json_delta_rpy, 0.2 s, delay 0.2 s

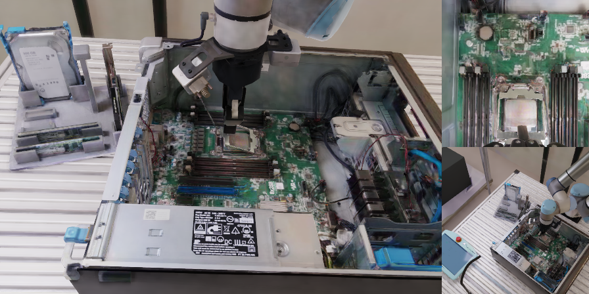R 319 -60 64, 0 0 -100, 100 -6 0, 0. Camera 759 -129 472, -69 9 -72, 6 100 7

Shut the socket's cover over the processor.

{"arm": {"position": {"x": 0.0, "y": -1.1, "z": -3.4}}}
